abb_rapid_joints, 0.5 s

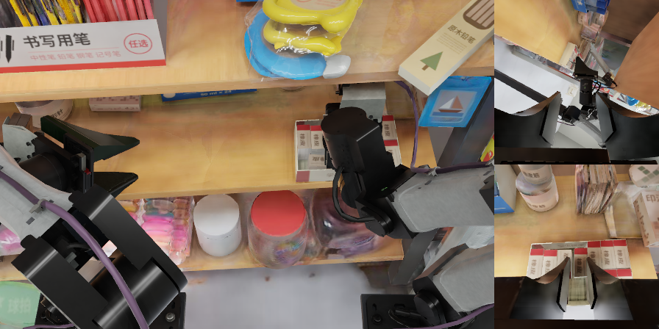R joints 40 74 13 32 36 16, 283 -113 55, 92 1 -39, 2 -100 3, 24. L joints 52 56 34 -71 64 -5, 170 197 157, 69 -58 -44, 42 -17 89, 53. Camera -249 6 853, 51 4 -86, 2 -100 -3
T_ROB_R: MoveAbsJ [39.7,73.6,13.1,31.9,35.8,15.9], vmax, fine, tool0;
T_ROB_R: g_MoveTo 24.0;
T_ROB_L: MoveAbsJ [51.5,55.9,34.1,-71.3,64.2,-4.5], vmax, fine, tool0;
T_ROB_L: g_MoveTo 53.0;

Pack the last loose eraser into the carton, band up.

T_ROB_R: MoveAbsJ [51.6,51.4,7.9,9.7,46.4,23.9], vmax, fine, tool0;
T_ROB_R: g_MoveTo 29.1;
T_ROB_L: g_MoveTo 53.6;
